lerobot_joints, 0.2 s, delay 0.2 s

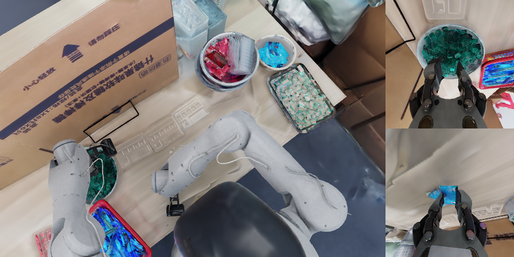R joints 9 -95 -43 -86 -43 -40 32, 309 31 51, 1 0 -100, 52 85 0, 27. L joints -13 -79 60 -46 26 -54 -8, 542 237 123, 0 0 -100, -99 12 0, 30. Camera 191 10 1306, 20 -15 -97, -59 -80 0
{"right_j1.pos": 8.6, "right_j2.pos": -94.6, "right_j3.pos": -42.8, "right_j4.pos": -85.7, "right_j5.pos": -43.3, "right_j6.pos": -40.0, "right_j7.pos": 32.4, "right_grip.pos": 22, "left_j1.pos": -13.4, "left_j2.pos": -79.1, "left_j3.pos": 60.5, "left_j4.pos": -46.0, "left_j5.pos": 25.5, "left_j6.pos": -54.1, "left_j7.pos": -8.3, "left_grip.pos": 25}

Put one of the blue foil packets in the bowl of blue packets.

{"right_j1.pos": 9.1, "right_j2.pos": -94.4, "right_j3.pos": -42.9, "right_j4.pos": -86.1, "right_j5.pos": -43.2, "right_j6.pos": -39.9, "right_j7.pos": 32.4, "right_grip.pos": 0, "left_j1.pos": -13.4, "left_j2.pos": -79.1, "left_j3.pos": 60.5, "left_j4.pos": -46.0, "left_j5.pos": 25.5, "left_j6.pos": -54.1, "left_j7.pos": -8.3, "left_grip.pos": 25}
